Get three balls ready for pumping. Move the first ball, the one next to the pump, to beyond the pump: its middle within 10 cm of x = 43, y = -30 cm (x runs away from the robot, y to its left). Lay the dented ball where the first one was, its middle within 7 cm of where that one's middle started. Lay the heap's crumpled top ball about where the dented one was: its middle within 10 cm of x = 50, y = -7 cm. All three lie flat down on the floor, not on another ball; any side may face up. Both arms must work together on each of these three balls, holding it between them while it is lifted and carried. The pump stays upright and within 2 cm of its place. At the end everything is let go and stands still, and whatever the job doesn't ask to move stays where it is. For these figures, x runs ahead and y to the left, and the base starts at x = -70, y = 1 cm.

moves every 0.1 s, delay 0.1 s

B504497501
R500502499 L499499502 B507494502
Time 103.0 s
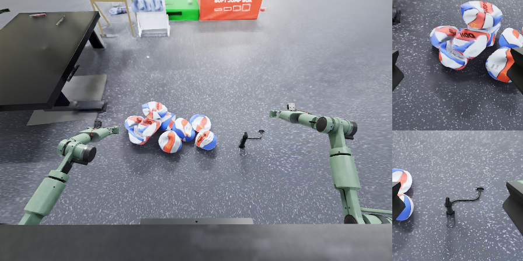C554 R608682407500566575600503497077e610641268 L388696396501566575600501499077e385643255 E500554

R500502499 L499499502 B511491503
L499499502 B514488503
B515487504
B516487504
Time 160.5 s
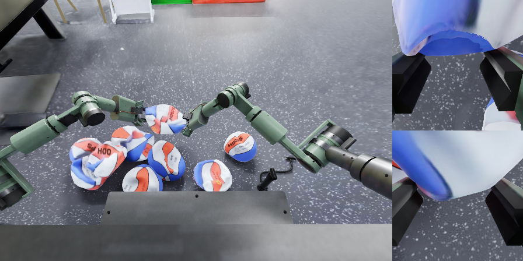C554 R488682386457584533525476594054e583622308 L442676399537580548497553415041e359619302 E500554

R528527506500503502500 L537529506
R528527507500503501500 L537529507499503499500
R527528506500503501500 L536529506499503499500
R526528507500503501500 L536529506500503499500
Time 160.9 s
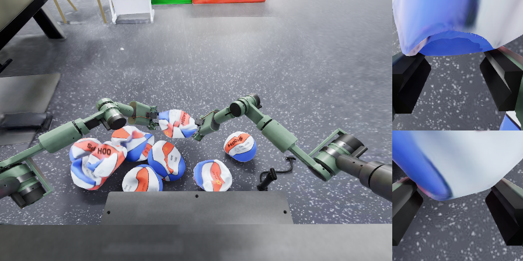C554 R501694388457584534528476593054e592626304 L456689402538580546494552415041e372622305 E500554

R526530506500503502500 L535531506
R525530506500504502500 L534531506500502499500
R521531505500503501500 L530531504500502499500
R517530505500503501500 L526531504500502499500
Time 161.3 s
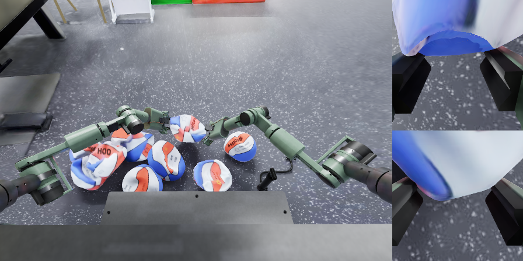C554 R512708390458584536530476592054e598629301 L468703405539580545492552415042e385623308 E500554

R511524504 L520526502
R505519503 L514520501
R502512503 L508514500
R500508502 L506509499
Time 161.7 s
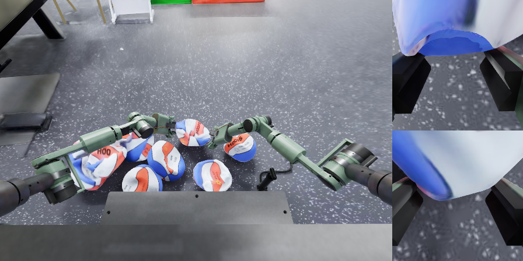C554 R518718390459584536532476592054e599630299 L473713406540580545491552415042e394623309 E500554

R507502499 L495504502
R515499496 L485501505
R518498495 L481500507
R520501494 L480500507
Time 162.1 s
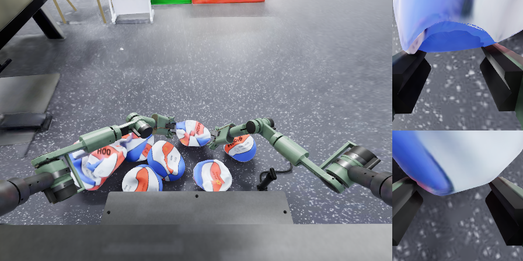C554 R520718390457582537533476591054e601631297 L472715407542579544490552415042e394623310 E500554

R512501496 L488500504
R504501499 L496500501
hold
hold
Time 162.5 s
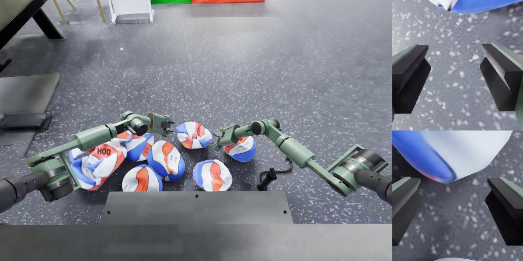C554 R524718389457582538533476591054e605632296 L467714409542579544490552415042e391622310 E500554

hold
hold
R501493500 L499495501
R502485499 L499490501
R504472499 L497480501
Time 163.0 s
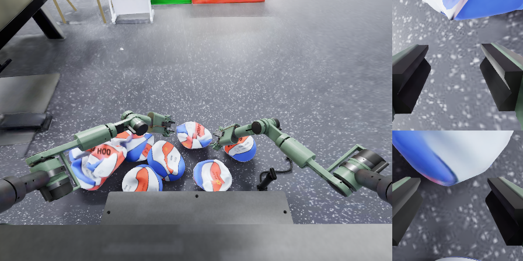C554 R523715389457582537533476591054e606632296 L468713409543579544490552415042e390622310 E500554

R505463498 L495471501
R506455499501500500509 L493462502500501500514
R507451499500500500509 L494457502500501500514
R506453500500500500517 L494456502500500500526
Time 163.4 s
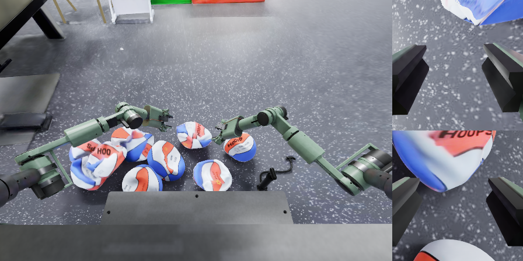C554 R525699387456582537534476591058e611631297 L466699409543579543490552415049e383620311 E500554

R505457500500500499512 L496457502500500500517
R503469500500499499511 L497469502500500500516
R502479501501499500505 L498478502500500500507
R501490500 L498490501
